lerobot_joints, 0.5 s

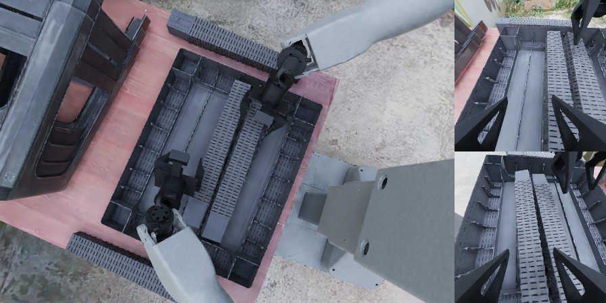R joints 1 -56 38 110 -10 -13 40, 385 -144 121, 15 71 -69, 99 -14 8, 77. L joints 25 34 -51 -87 8 16 50, 533 -1 125, 7 -76 -65, -100 -5 -4, 78. Camera 397 37 967, 4 -11 -99, -95 -32 -1
{"right_j1.pos": 0.7, "right_j2.pos": -56.1, "right_j3.pos": 37.5, "right_j4.pos": 109.7, "right_j5.pos": -10.4, "right_j6.pos": -13.4, "right_j7.pos": 39.9, "right_grip.pos": 85, "left_j1.pos": 25.3, "left_j2.pos": 33.5, "left_j3.pos": -50.6, "left_j4.pos": -86.6, "left_j5.pos": 8.4, "left_j6.pos": 15.8, "left_j7.pos": 50.0, "left_grip.pos": 86}

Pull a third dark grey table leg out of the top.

{"right_j1.pos": -2.4, "right_j2.pos": -54.4, "right_j3.pos": 40.2, "right_j4.pos": 107.1, "right_j5.pos": -7.4, "right_j6.pos": -10.0, "right_j7.pos": 44.0, "right_grip.pos": 86, "left_j1.pos": 27.2, "left_j2.pos": 31.7, "left_j3.pos": -52.6, "left_j4.pos": -83.9, "left_j5.pos": 7.4, "left_j6.pos": 13.2, "left_j7.pos": 52.7, "left_grip.pos": 87}
